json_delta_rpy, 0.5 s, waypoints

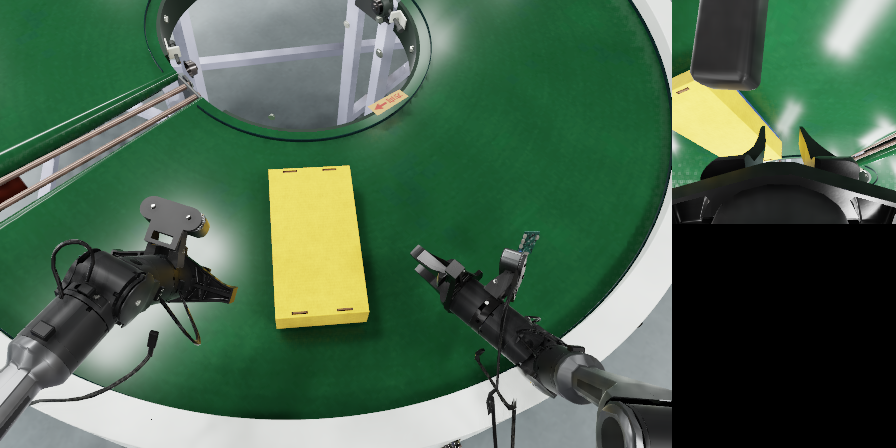R 328 -172 131, 75 64 -18, -2 29 96, 57. L 302 157 156, 46 -17 -87, 33 94 -1, 29. Camera -2 2 850, 48 -6 -88, -2 -100 5

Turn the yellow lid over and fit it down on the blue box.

{"done": true}
